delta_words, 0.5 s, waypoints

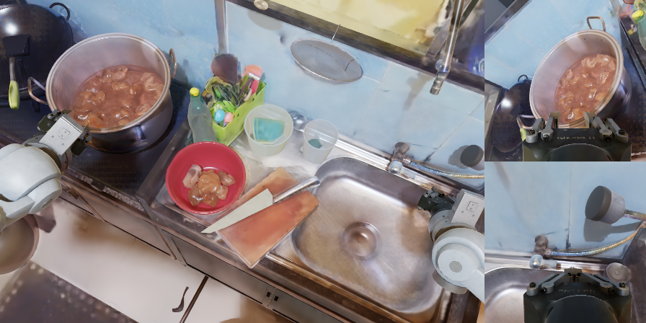R 450 873 357, 28 67 69, 93 -1 -37, 0. L -350 729 457, -10 64 76, 70 59 -41, 41. Camera 1007, 0 90 44, 100 0 0

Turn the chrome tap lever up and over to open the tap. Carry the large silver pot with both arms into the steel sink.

R left 32 down 58 away 16 tipaway 8 tipright 3 L left 39 up 6 away 13 tipaway 4 ccw 12 tipright 5 close 1
